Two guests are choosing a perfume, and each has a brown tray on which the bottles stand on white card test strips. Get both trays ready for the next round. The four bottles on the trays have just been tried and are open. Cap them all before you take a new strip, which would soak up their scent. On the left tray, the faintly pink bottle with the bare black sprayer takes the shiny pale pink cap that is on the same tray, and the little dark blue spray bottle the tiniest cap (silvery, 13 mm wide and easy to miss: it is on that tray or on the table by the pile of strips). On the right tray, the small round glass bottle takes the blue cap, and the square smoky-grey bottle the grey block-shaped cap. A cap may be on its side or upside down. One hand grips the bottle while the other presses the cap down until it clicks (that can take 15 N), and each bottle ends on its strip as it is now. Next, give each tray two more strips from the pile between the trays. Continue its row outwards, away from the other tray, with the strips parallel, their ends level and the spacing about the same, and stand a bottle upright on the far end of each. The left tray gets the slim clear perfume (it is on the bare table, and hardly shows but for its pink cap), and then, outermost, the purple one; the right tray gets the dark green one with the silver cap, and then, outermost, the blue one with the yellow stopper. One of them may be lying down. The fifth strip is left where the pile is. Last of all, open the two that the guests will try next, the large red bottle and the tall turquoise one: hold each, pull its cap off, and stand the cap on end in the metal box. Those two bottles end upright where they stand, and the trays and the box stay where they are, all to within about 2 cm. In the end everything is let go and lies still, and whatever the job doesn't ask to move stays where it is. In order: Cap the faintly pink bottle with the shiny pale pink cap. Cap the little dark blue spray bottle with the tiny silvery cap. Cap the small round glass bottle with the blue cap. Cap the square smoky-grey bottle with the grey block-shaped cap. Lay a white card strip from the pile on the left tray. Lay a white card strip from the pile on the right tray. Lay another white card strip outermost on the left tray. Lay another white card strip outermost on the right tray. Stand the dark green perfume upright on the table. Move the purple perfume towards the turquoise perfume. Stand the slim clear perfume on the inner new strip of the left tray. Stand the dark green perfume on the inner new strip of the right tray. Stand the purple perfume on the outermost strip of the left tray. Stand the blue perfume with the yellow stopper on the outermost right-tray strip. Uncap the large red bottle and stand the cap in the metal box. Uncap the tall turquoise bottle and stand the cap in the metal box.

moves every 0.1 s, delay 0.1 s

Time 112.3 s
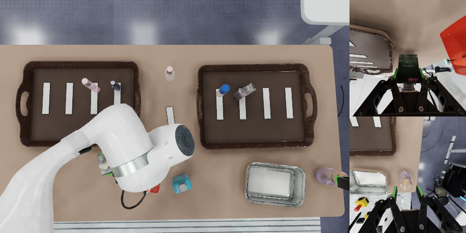C584 R628683222499600501600501499065e609580113 L450697234436575483525500403064e407594185

R498511498 L500505499
R497523497499500499500 L500509499
R498524499 L500511500
R500516502 L500508501
R501508502 L500505501
